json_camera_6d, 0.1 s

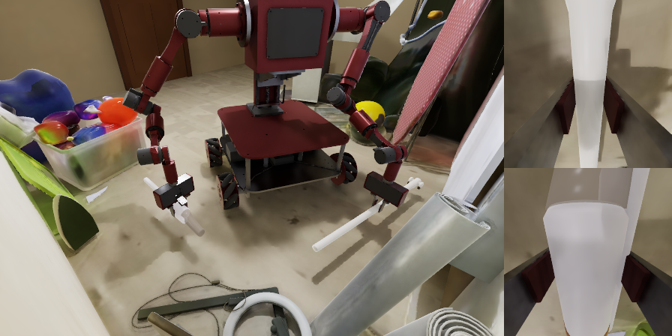R -314 182 1062, 0 82 57, -64 44 -63, 56. L 564 176 1102, 0 82 57, 58 46 -67, 26. Base. Camera 873, 0 -83 -56
{"right": {"position": [-0.314, 0.182, 1.062], "rotation": [0.771, 0.360, -0.525, -0.636, 0.441, -0.633], "gripper": 0.056}, "left": {"position": [0.564, 0.176, 1.102], "rotation": [0.817, -0.325, 0.475, 0.576, 0.465, -0.672], "gripper": 0.026}, "base": [0.000, 0.000, 0.000]}

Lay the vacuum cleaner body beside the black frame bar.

{"right": {"position": [-0.314, 0.182, 1.062], "rotation": [0.771, 0.361, -0.525, -0.637, 0.441, -0.632], "gripper": 0.016}, "left": {"position": [0.564, 0.176, 1.102], "rotation": [0.818, -0.325, 0.475, 0.576, 0.465, -0.672], "gripper": 0.000}, "base": [0.007, -0.001, 0.020]}
